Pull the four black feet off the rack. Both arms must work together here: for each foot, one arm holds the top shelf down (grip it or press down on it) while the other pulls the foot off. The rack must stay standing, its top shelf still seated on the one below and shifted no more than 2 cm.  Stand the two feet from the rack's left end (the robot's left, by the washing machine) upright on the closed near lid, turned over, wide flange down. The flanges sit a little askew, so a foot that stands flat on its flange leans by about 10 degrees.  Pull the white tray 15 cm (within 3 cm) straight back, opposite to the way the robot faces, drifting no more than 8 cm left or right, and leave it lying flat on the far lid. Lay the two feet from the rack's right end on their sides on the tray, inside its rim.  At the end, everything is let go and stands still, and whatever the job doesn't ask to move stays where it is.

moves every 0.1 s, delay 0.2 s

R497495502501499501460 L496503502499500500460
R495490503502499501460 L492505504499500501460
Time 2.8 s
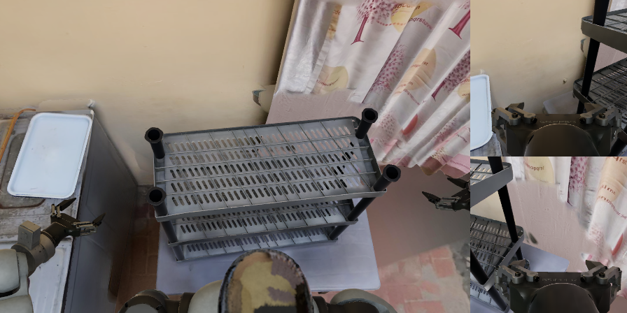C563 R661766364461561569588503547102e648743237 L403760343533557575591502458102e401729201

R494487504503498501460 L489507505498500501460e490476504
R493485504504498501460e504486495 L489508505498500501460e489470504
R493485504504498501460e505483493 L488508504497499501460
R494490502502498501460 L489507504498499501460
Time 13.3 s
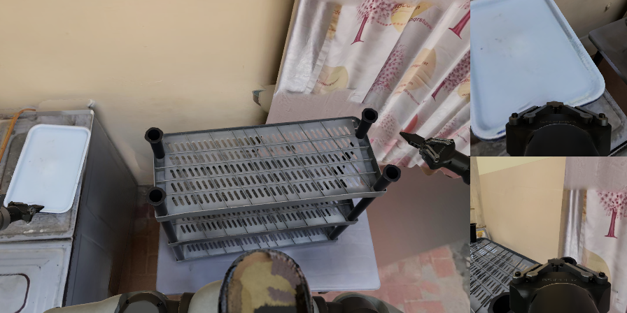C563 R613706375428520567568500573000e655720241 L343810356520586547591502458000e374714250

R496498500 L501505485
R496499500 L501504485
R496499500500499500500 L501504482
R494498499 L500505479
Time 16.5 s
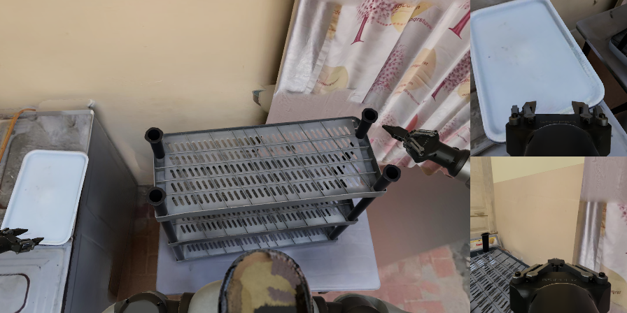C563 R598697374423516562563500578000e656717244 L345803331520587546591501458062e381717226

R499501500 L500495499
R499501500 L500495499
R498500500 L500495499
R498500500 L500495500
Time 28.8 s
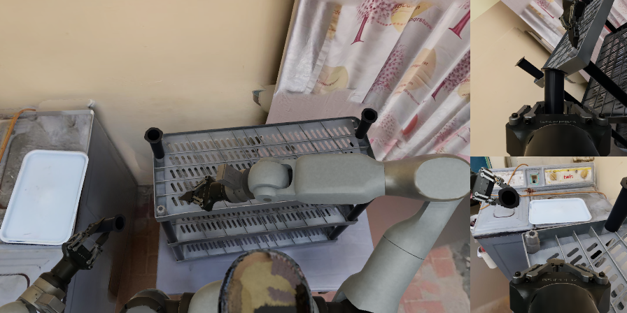C563 R467744340424564509513501599000e609665323 L423741324548521585547575454031e434737183

L477516505497493502490e499498500
L469521505495491502490e498497500
L462526506494489503490e497497500
L456531505494487504490e497496500
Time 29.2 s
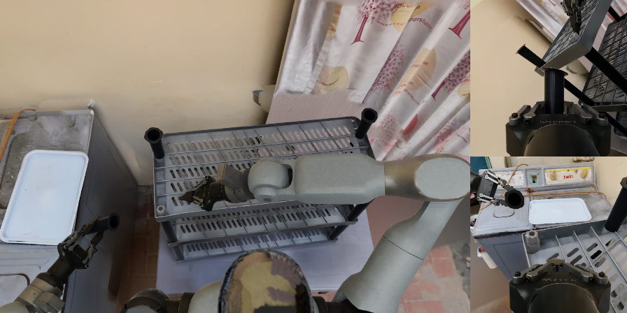C563 R467744340424564509513501599000e609665323 L416746325541525587549575455031e434737184

L450535503493485505490e496495500
L443538500492484507490e495495500
L438540496492484509490e494495501
L434541491492484510490e494494501
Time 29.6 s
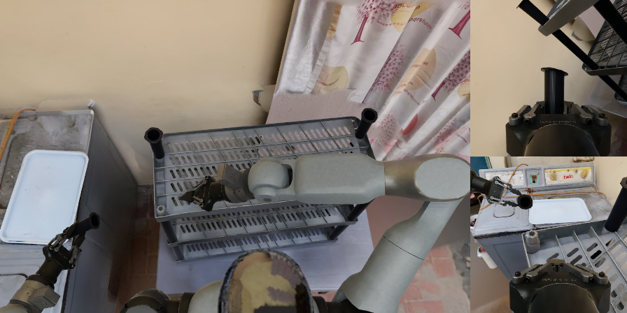C563 R467744340424564509513501599000e609665323 L396759327521537591552575458031e432735184

L430541485492483512490e494494501
L427540480491483515490e494494501
L427537475491485517490e493493501
L427532471491486518490e492493501
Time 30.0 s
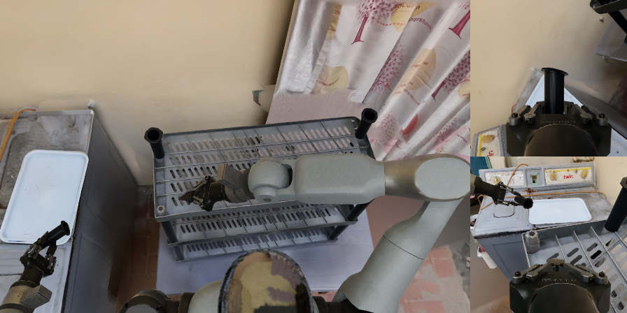C563 R467744340424564509513501599000e609665323 L368775322491549587547579461031e430733184

L428528467491487520490e493493501
L432521466490490523490e493493501
L438516466490492524490e493493502
L444509468491495525490e493493502
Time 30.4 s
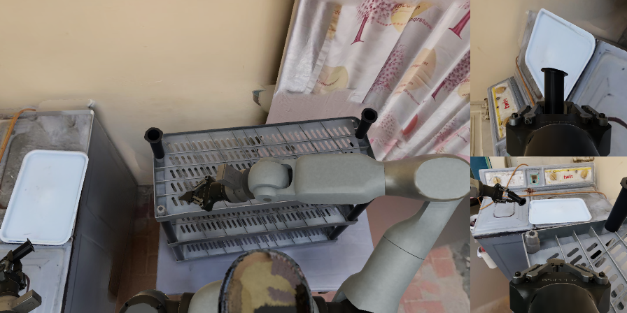C563 R467744340424564509513501599000e609665323 L338786310460552575530585457031e427731184

L451504470490498525490e493493502
L458500474489500526490e493493502
L467497480490503526490e493493502
L478496486490506524490e494493502
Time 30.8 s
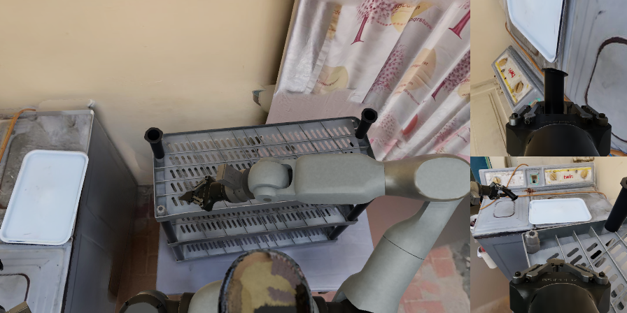C563 R467744340424564509513501599000e609665323 L315788297438542566500584446031e424728185

L486497490489508523490e494493502
L494498495489511522490e494494502
L502501499489513521490e494494502
L507504501489514519490e494494502
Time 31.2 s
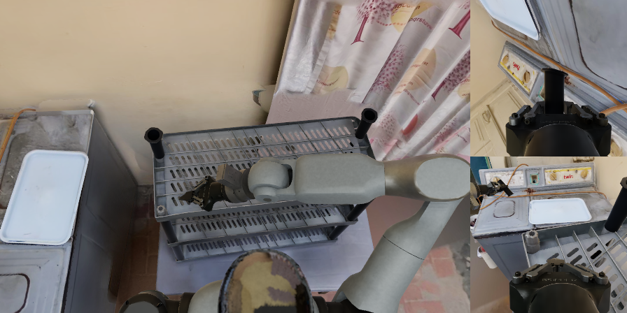C563 R467744340424564509513501599000e609665323 L307785293432528568465568436031e421726186

L514509503490514516490e495495502
L517511503490514514490e495495502
L520514503490515512490e496495502
L520514502491514511490e496496502
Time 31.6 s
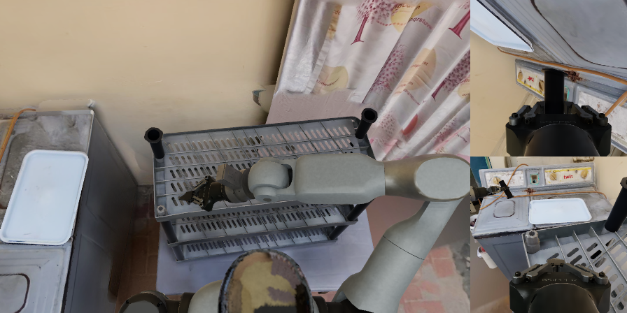C563 R467744340424564509513501599000e609665323 L312785296440521577435545438031e419724187

L520516500492512509490e497497502
L519516500493511507490e497497501
L516513499495509505490e497497501
L511511498496506503490e498498501
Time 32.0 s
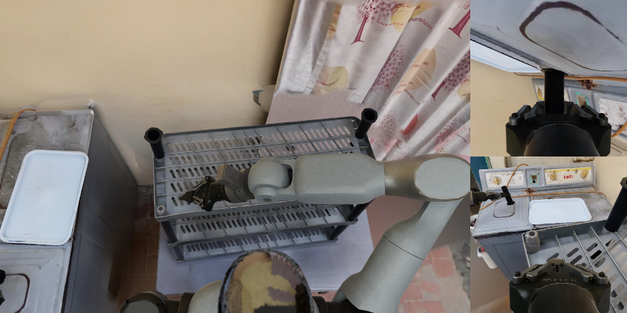C563 R467744340424564509513501599000e609665323 L321790298453523585419526448031e417722187

L507508497497503501490e499499500
L503504498e500499500
L502502499
L501502499
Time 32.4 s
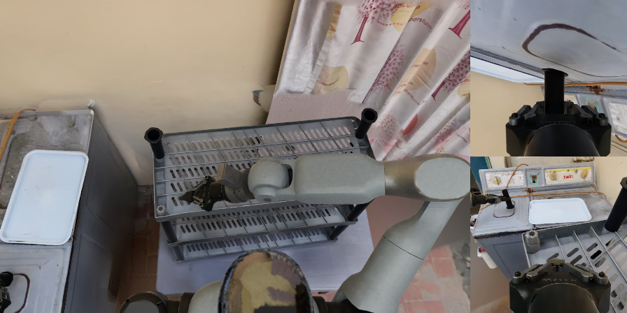C563 R467744340424564509513501599000e609665323 L324793298459525587414521453031e417722188

L501502499
L501502499
L501502499
L501502499
L501502499
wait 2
R499499505 L500503499
R499497511 L500506499
R499497514 L500507500
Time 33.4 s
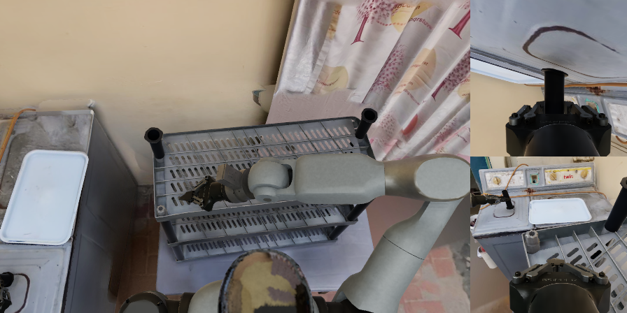C563 R467744341424564509513501599000e609665324 L325794297459526587414521454031e417722188

R499499513 L500506501
R499500512 L500508501
R499500513e493494500 L500510501
R499500513e493493499 L500508501
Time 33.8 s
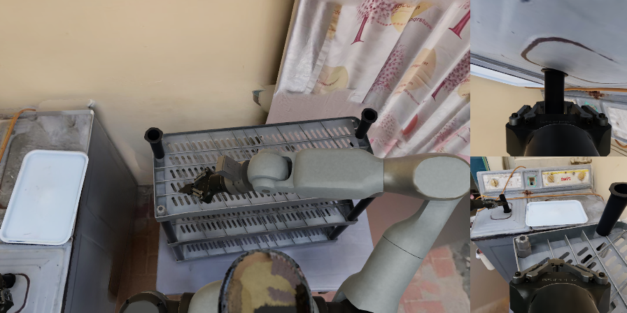C563 R466742346424564509513501599000e608665324 L325797297459526587414521454031e416723188

R498499514 L499506500
R498499514 L500503500500501500530
R498499513 L500502500500501500530
R499501513 L500502500500500500525
